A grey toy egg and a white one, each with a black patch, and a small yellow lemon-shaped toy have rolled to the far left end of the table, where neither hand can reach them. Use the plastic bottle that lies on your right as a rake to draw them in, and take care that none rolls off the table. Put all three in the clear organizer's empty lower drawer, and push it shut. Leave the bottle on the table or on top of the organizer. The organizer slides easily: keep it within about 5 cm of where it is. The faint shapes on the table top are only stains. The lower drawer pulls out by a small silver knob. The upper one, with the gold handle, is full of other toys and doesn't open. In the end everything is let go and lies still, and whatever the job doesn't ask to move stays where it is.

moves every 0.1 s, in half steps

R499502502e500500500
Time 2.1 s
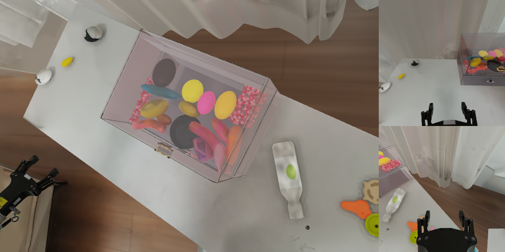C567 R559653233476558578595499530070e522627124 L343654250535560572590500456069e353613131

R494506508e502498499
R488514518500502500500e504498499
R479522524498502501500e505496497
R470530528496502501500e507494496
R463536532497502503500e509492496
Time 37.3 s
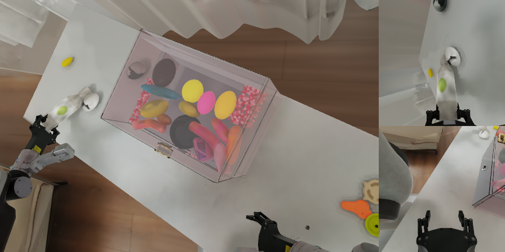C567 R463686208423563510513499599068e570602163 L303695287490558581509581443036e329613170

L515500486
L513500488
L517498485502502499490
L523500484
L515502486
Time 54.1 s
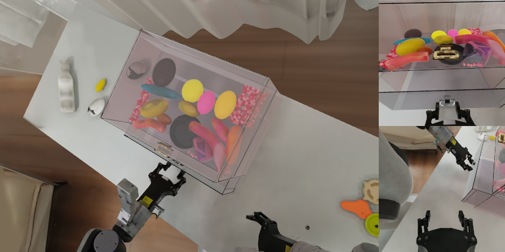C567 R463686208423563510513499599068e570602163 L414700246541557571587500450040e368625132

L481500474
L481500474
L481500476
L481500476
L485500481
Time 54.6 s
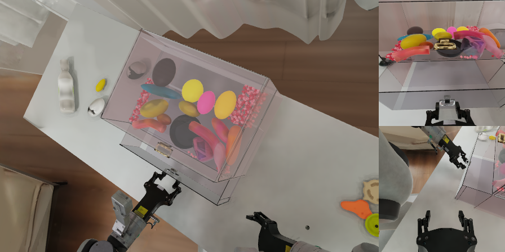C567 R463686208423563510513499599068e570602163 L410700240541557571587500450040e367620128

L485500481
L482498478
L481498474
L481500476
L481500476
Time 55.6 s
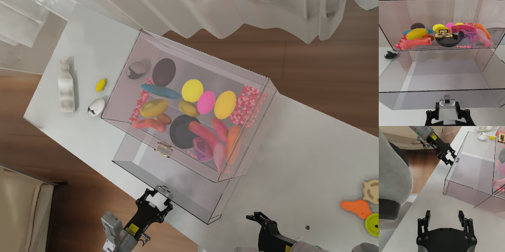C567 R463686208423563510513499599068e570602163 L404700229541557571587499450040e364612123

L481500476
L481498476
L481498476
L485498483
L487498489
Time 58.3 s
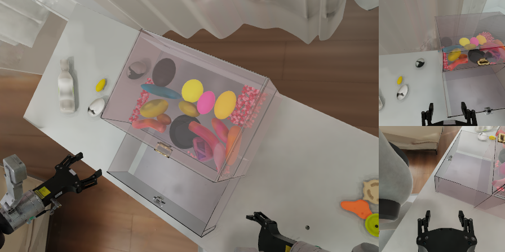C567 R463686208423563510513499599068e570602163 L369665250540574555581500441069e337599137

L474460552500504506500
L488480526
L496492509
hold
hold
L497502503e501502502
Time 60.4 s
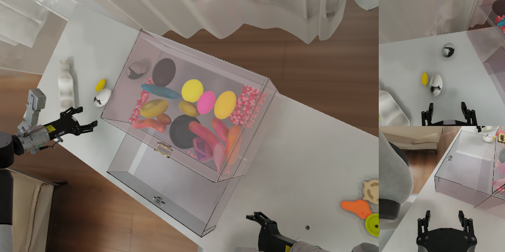C567 R463686208423563510513499599068e570602163 L339697288536583543576501435069e337624186

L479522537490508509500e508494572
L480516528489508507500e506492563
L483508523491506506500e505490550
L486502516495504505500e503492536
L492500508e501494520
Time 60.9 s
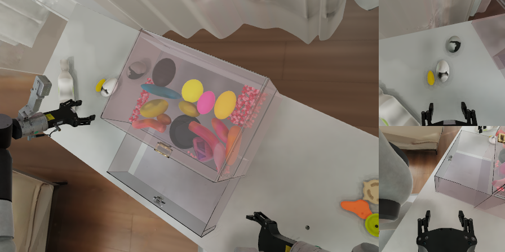C567 R463686208423563510513499599068e570602163 L335701293533588535572500431069e338622199

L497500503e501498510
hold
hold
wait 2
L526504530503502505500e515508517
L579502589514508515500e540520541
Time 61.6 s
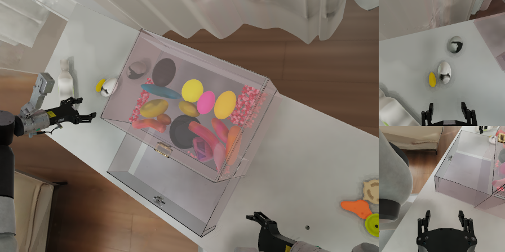C567 R463686208423563510513499599068e570602163 L337702298529589536571505430069e340623201

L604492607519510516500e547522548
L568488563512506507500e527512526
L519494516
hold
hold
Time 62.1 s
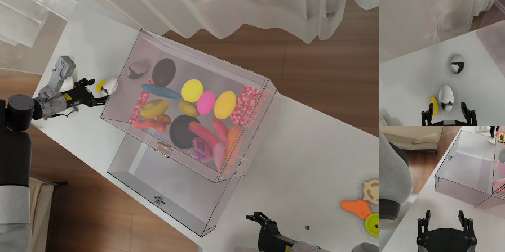C567 R463686208423563510513499599068e570602163 L348700309526587541568513428069e345625206

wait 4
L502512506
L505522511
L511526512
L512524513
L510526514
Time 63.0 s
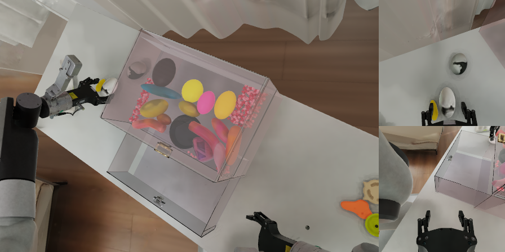C567 R463686208423563510513499599068e570602163 L349706311526587541568513428069e348626210

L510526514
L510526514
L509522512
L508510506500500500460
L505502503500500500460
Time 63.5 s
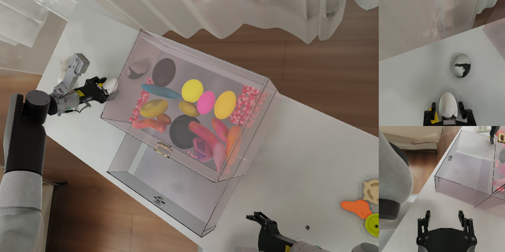C567 R463686208423563510513499599068e570602163 L350710313526587541569513429049e351626214

L502502501500500500460
L502502499500500500461
L502502499500500500462
L502502499500502500463
L500502500500500500463
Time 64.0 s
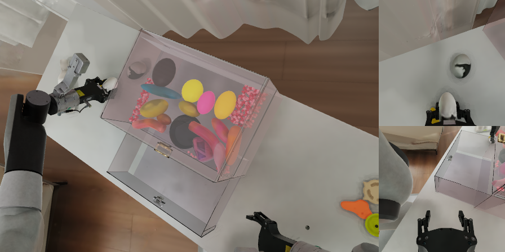C567 R463686208423563510513499599068e570602163 L351710314526587541569514428038e351626214

L503470495498502501490
L506440490
L516426465499516502490
L530432434497530503490
L535438421495534503490
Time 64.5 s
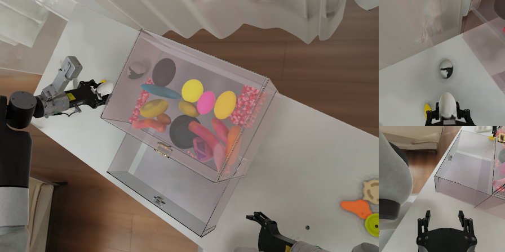C567 R463686208423563510513499599068e570602163 L356696304531589535558512419038e342624204

L535440419495534505490
L537440418495534505490
L538440416495534503490e438440460
L537438418495534503490e436426469
L530442416494536508490
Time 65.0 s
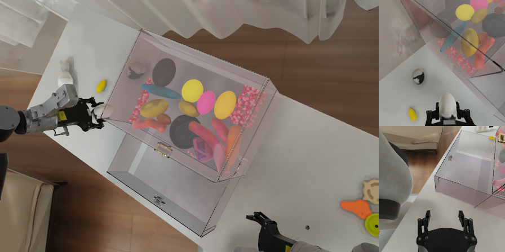C567 R463686208423563510513499599068e570602163 L367680284537591520531509405038e329612194

L536440414494536508490
L539438418495536505490
L539438418495536505490e460410490
L539440418493536506490e464400495
L531440420494536508490
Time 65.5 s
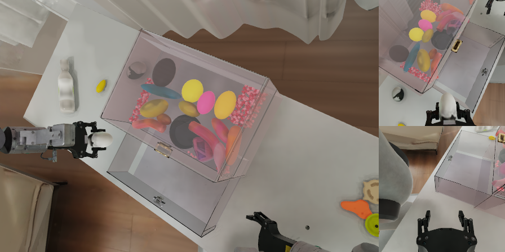C567 R463686208423563510513499599068e570602163 L378665262537593503500504400038e320594190

L535436421495534505490
L528450439497526503490
L519464454497520503490
L510482477499512502490e496472501
L503492495e499482502
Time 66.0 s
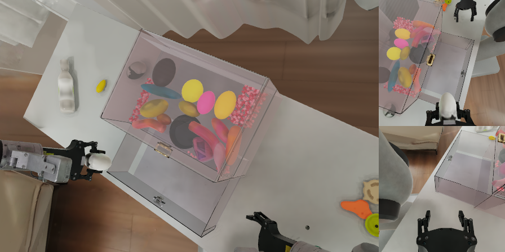C567 R463686208423563510513499599068e570602163 L383656250534594494482500402038e318583189

L499496502
hold
hold
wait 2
L502510501500498500490e500504500
L512538499498496499490e503528505
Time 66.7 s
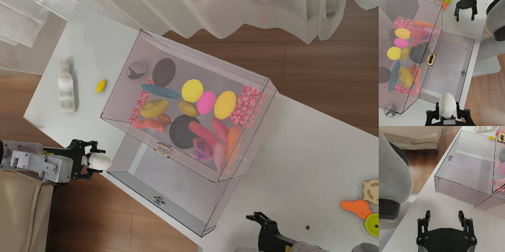C567 R463686208423563510513499599068e570602163 L383656250534594494482501402038e318582189

L528576495495494497490e511560510
L550610485493492498490e520586513
L573632471493494498490e533604516
L596638456493500498490e546612517
L616634445493504498490e558614518
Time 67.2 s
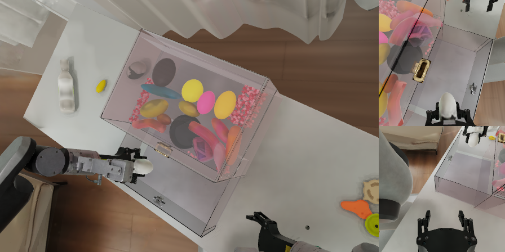C567 R463686208423563510513499599068e570602163 L399687245534594493486497401038e326606193

L631618439498508499490e567608518
L633596439502510499490e570594515
L622570444501512498490e567576512
L598546456503512497490e556556508
L563526473504506499490e534534506
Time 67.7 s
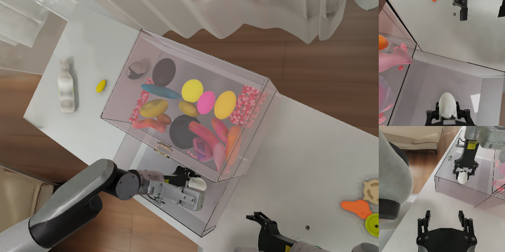C567 R463686208423563510513499599068e570602163 L425706234533594492478500402038e340625196

L528510487e515514502
L506502498
hold
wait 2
L499500502500500500532
L499500502500500500532
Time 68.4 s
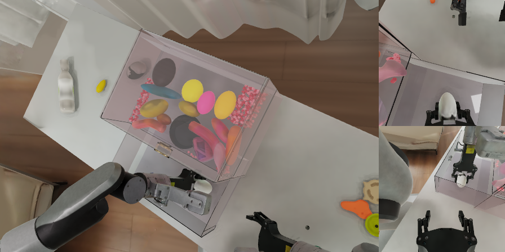C567 R463686208423563510513499599068e570602163 L428708232533594492477500403050e342627196

L500500500500500500528
L500500500500500500509
hold
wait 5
L498466501
L498432501
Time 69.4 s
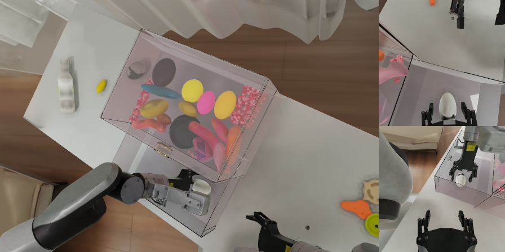C567 R463686208423563510513499599069e570602163 L428703232533594492477500403068e340625196

L471418516502494499500
L445420527504490499500
L420428535504484501500e435424488
L412434535504482499500e435414480
L404438544506482500500
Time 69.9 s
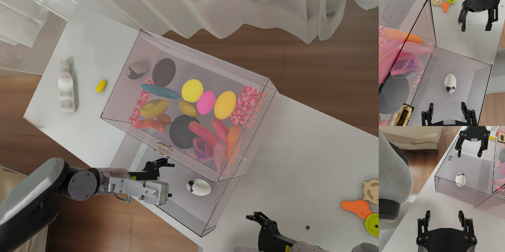C567 R463686208423563510513499599069e570602163 L415686238536593497487501401068e329612195

L405438539507482502500
L404438537505482503500
L404438537504484501500
L402438538505482503500
L400440536505482503500
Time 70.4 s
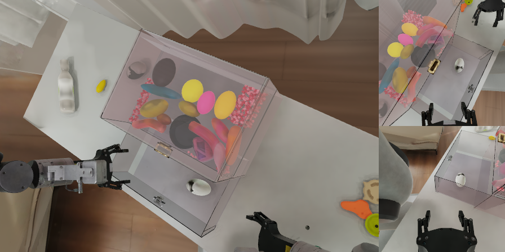C567 R463686208423563510513499599069e570602163 L391667248538592507505505400068e318583188

L419454529503486503500
L433468521502490508500
L468484510501496504500
L485496506
hold
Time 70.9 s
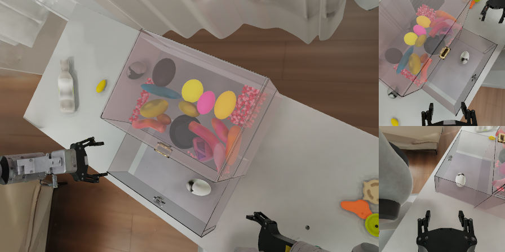C567 R463686208423563510513499599069e570602163 L381662252535593510510507401068e318565187

hold
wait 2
L497500505502498499500e500500500
L488502524504494499500e498510499
L474506552508488498500e496530499
L464512576511484495500e496548501
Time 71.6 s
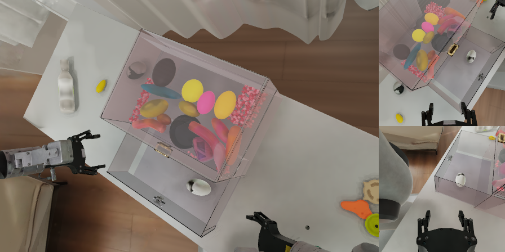C567 R463686208423563510513499599069e570602163 L378662257535593514514509401068e318567187

L455518590513482493500e497562505
L449524598513478493500e501574510
L447530607513476493500e507584519
L449542604509476494500e513590528
L458552602506478492500e523592540
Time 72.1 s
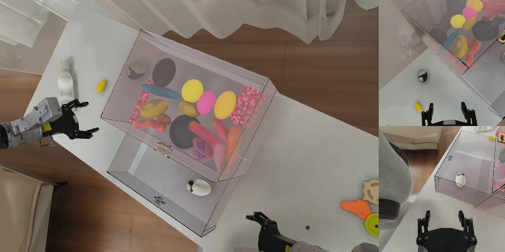C567 R463686208423563510513499599069e570602163 L363672284535589531535518408068e320588192

L470558601506482492500e532590552
L483564595502484493500e542584559
L500566587498486494500e551576569
L517564582497490497500e558564574
L532560574496494499500e564552578
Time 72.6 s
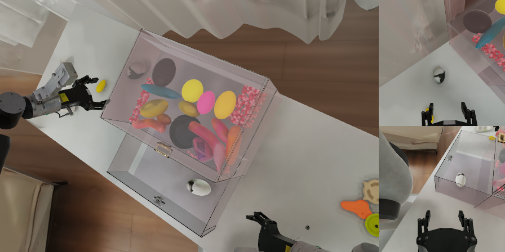C567 R463686208423563510513499599069e570602163 L361689305533588534546516413068e331607207

L540552568494498502500e568540577
L545542561494502502500e567528574
L547532552494502502500e563518566
L542524543495502503500e556510556
L538516534497504505500e547504546
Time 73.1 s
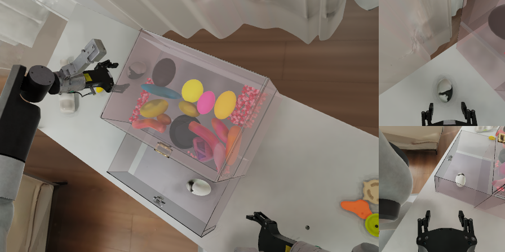C567 R463686208423563510513499599069e570602163 L369698317531590529545513412069e345613223

L527508526e535500532
L517502516499502502500e522500519
L506500507e511498510
L503500503
hold
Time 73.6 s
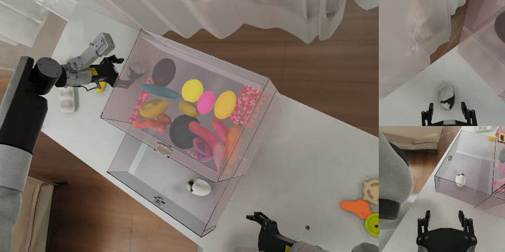C567 R463686208423563510513499599069e570602163 L373700320530591528543513411069e351613228

hold
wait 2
L505510505
L508520508
L510526508
L510526508
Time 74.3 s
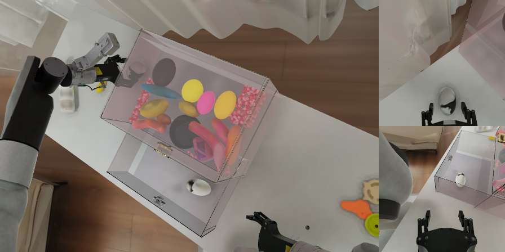C567 R463686208423563510513499599069e570602163 L375704322530591528543513411069e355614230

L510526508
L511526510
L511526510
L511526510
L505516505502500499460
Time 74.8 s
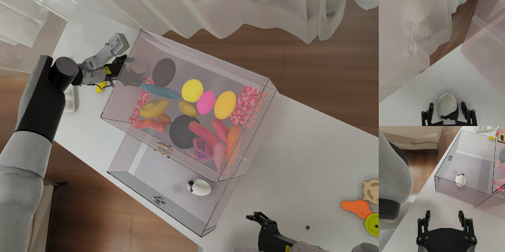C567 R463686208423563510513499599069e570602163 L377710324530591528543513411063e363615235

L502504501502500499460e502502499
L498500499500498500460
L498502499500498500460
L499502498500500500460
L499502498500500500460
